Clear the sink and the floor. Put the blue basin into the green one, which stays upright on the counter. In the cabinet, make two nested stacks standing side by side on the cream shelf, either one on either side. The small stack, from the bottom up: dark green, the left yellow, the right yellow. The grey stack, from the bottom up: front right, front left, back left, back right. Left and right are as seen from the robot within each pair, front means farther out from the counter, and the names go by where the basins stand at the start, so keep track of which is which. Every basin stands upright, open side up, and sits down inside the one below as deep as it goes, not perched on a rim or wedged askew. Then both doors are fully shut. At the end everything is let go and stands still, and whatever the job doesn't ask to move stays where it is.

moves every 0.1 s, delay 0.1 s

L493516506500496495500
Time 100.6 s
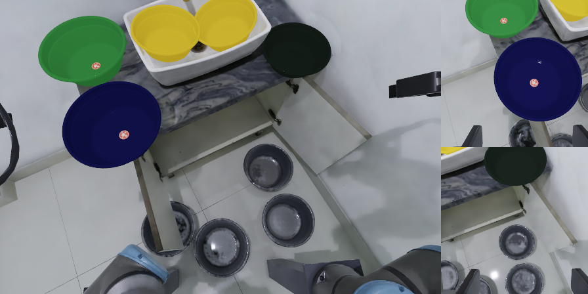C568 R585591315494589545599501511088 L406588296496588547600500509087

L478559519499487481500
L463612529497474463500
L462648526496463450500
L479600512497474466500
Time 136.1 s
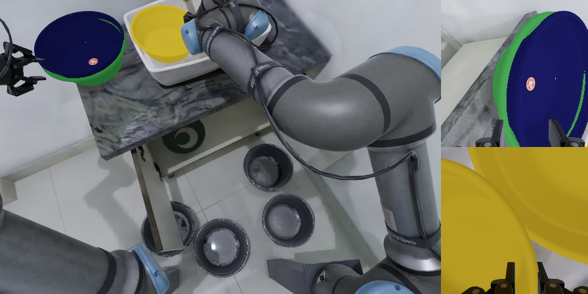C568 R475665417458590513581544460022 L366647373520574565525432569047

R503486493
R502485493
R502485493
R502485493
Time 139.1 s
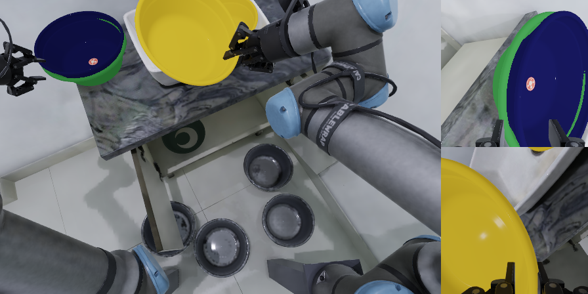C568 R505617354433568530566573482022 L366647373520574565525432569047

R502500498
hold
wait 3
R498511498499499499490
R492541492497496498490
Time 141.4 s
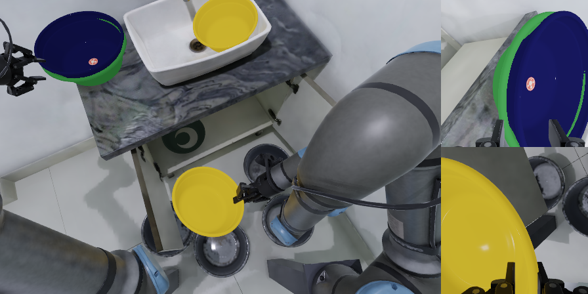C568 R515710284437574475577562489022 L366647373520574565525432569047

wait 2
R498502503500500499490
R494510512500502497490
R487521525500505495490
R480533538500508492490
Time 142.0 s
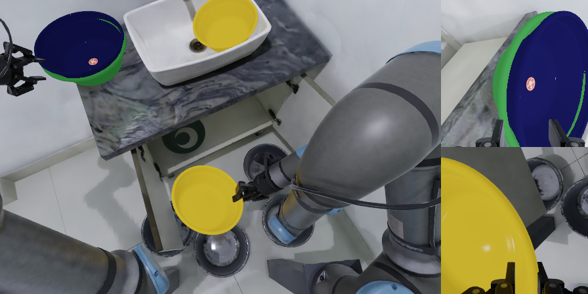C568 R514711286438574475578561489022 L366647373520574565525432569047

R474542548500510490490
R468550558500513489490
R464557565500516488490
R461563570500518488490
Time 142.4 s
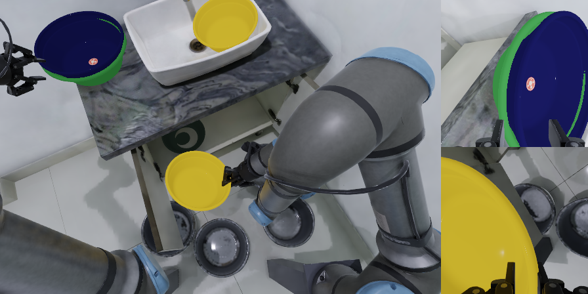C568 R505725302444581483583552479022 L366647373520574565525432569047

R459566573501520488490
R458568573502522488490
R457568573503524489490
R458567569504524490490
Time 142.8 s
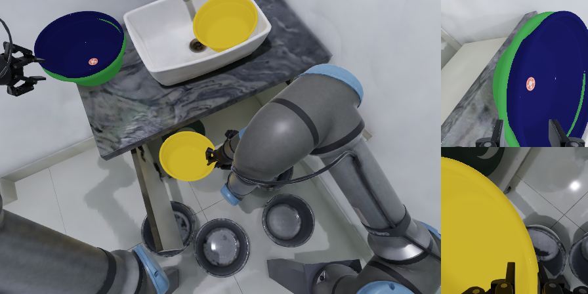C568 R488752333456590499581539456022 L366647373520574565525432569047

R459565566505524492490
R461561560505524493490
R465556555506524495490
R469551548506523497490
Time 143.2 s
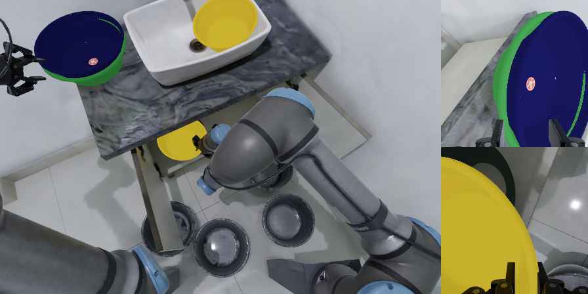C568 R474772355466593515569535437022 L366647373520574565525432569047

R473545541506521498490
R477539534506519499490
R481532527506517499490
R486526520505514500490
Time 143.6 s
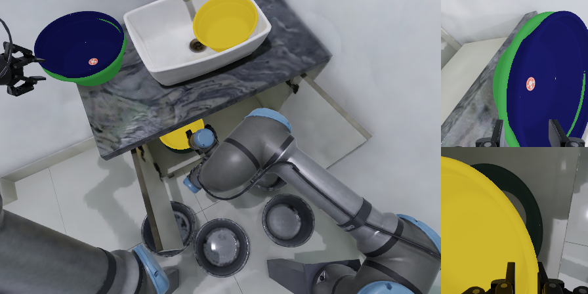C568 R463788372475592531551539423022 L366647373520574565525432569047

R490518514503510500490
R495512507502506501490
R498506502
R500503500
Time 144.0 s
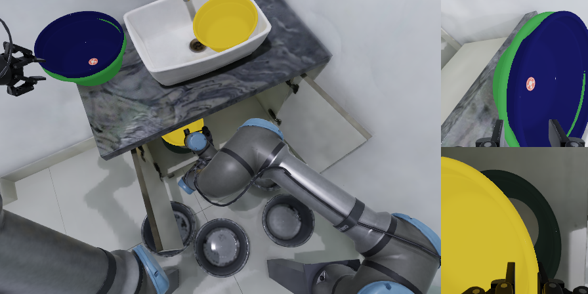C568 R459796378480590539539543419022 L366647373520574565525432569047

hold
hold
hold
R501502499
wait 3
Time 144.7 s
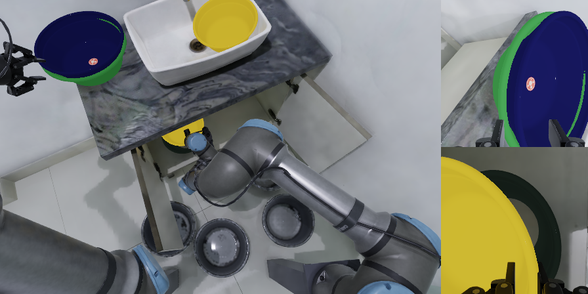C568 R459796378480590539538544419022 L366647373520574565525432569047

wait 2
R500505500499500499490
R499510500
R499514501498499498490
R499514500497499499490
R500514500497499499490
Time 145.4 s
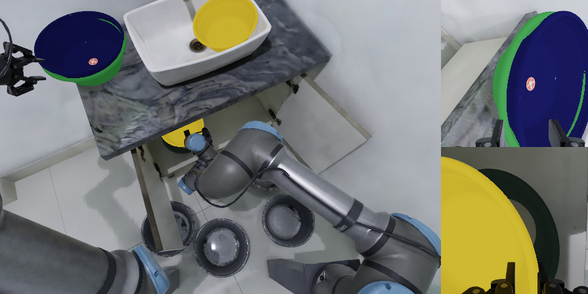C568 R458800378481591537539542418022 L366647373520574565525432569047

R501514501498500499490
R500515501498500499490
R500515501498499499490
R500515501497499499490
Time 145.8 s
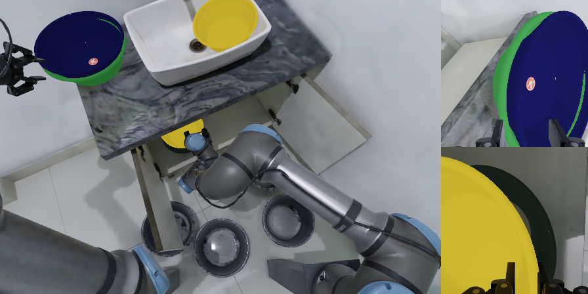C568 R458805378482592535540539417022 L366647373520574565525432569047

R501514501497499498490
R500514501497500498490
R501514501
R500511501
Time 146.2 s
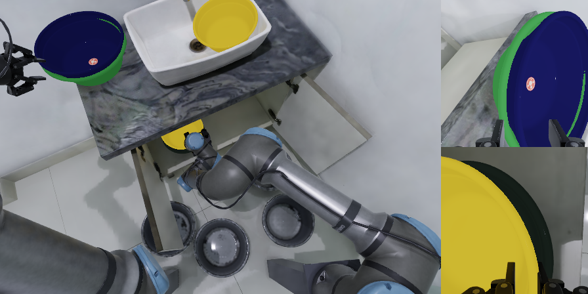C568 R458810378484593532542536416022 L366647373520574565525432569047

R501509501499500500490
R500503500499500500517
R501500500499500500517
R501496499499500500517
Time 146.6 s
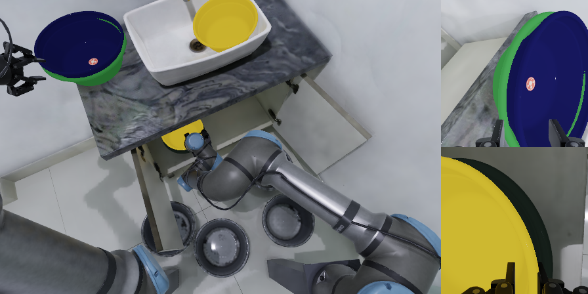C568 R458813378484594530542534416025 L366647373520574565525432569047

R499492500500500500510
R500491500500500500508
R500491500500500500508
R499491500500500500508
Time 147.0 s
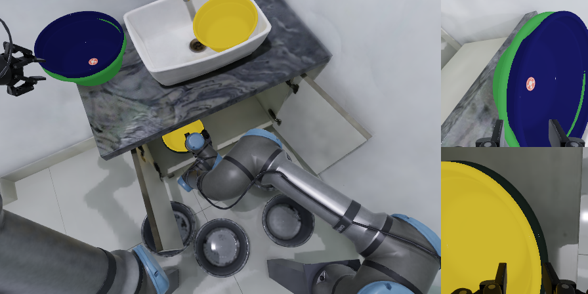C568 R459812377485594530542534416039 L366647373520574565525432569047

R499491500
R500488499502500501500
R500485498504500502500
R500482497505500503500
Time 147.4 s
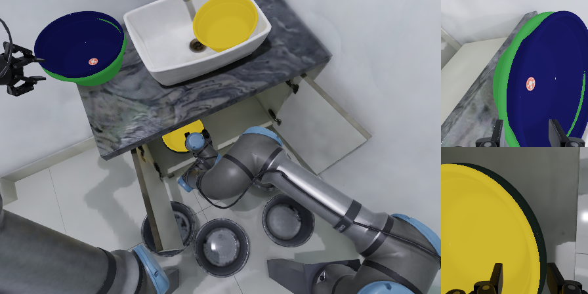C568 R460809377484594531542535416047 L366647373520574565525432569047

R500482497504500503500
R500482497504500503500
R500483498504500502500
R500483497505500502500
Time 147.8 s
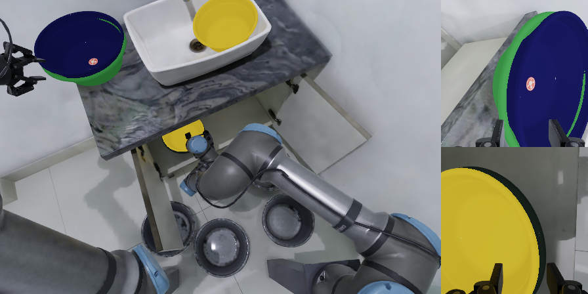C568 R460804375481591536541540418047 L366647373520574565525432569047

R501483498505500502500
R500488499503500502500
R499493501
R498497501
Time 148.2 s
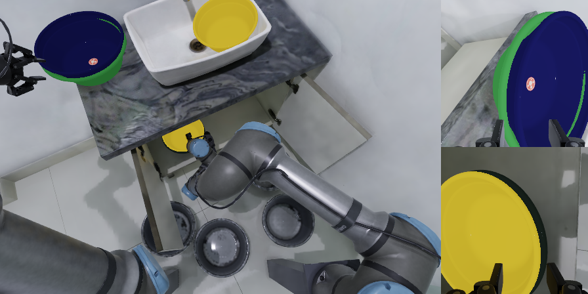C568 R461800374479589540540545420047 L366647373520574565525432569047

R498497501
R498497501
R499498501
hold
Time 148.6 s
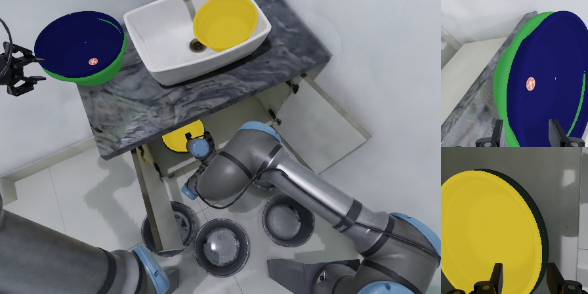C568 R461799374479589540540545420047 L366647373520574565525432569047

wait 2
R501496499500501499500
R503487497500504497500
R507473492501508494500
R512458487502512491500
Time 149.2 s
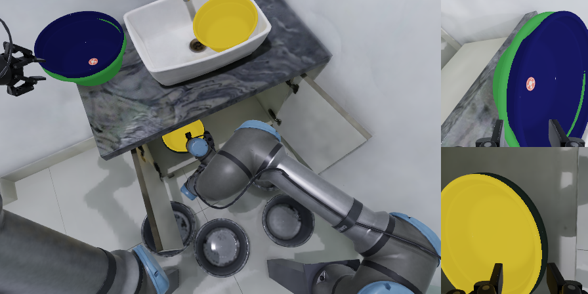C568 R461798374481590540539544419047 L366647373520574565525432569047

R519443481504515489500
R526429477506517487500
R535418472510518487500
R543408469513517486500
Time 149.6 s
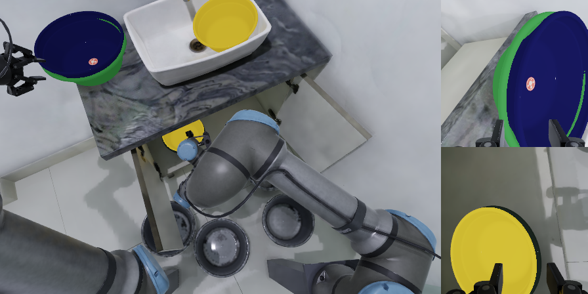C568 R470775366504588547528544415047 L366647373520574565525432569047

R549402467516516487500
R553399467518513488500
R555402469519511491500
R554408471519508492500
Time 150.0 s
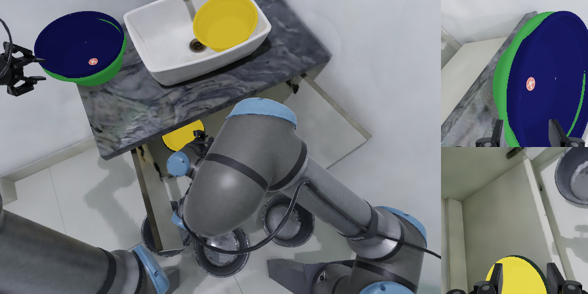C568 R489739354528574560520557420047 L366647373520574565525432569047

R549418475518505494500
R541432479516503495500
R531449485513501497500
R519469491508500498500
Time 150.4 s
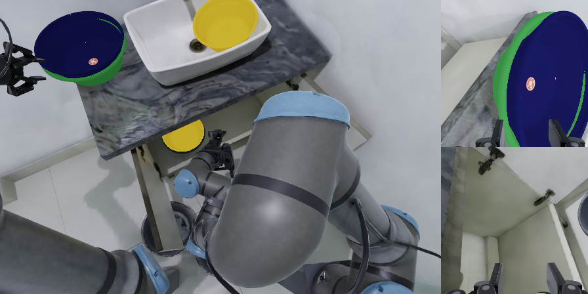C568 R506710345538557573520572433047 L366647373520574565525432569047

R508487496504500499500
R501497499
hold
hold
